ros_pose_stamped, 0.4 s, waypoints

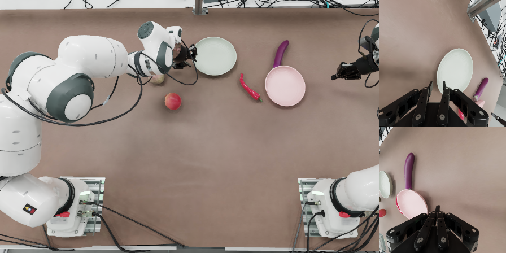R 508 -608 91, 11 44 -89, -19 -87 -45, 1. L 606 32 73, 23 -45 -86, 43 -75 50, 33. Camera -44 29 1042, 32 1 -95, 0 -100 -1
right_pose: {position: {x: 0.5076, y: -0.6076, z: 0.0913}, orientation: {x: -0.966, y: 0.106, z: -0.031, w: 0.232}}
right_gripper: {position: 0.0014}
left_pose: {position: {x: 0.6063, y: 0.0318, z: 0.0730}, orientation: {x: 0.933, y: 0.247, z: 0.053, w: 0.255}}
left_gripper: {position: 0.0325}

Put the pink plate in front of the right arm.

right_pose: {position: {x: 0.5072, y: -0.5544, z: 0.0937}, orientation: {x: -0.953, y: -0.120, z: -0.064, w: 0.271}}
right_gripper: {position: 0.0330}
left_pose: {position: {x: 0.6186, y: 0.0143, z: 0.0286}, orientation: {x: 0.935, y: 0.242, z: 0.062, w: 0.250}}
left_gripper: {position: 0.0330}
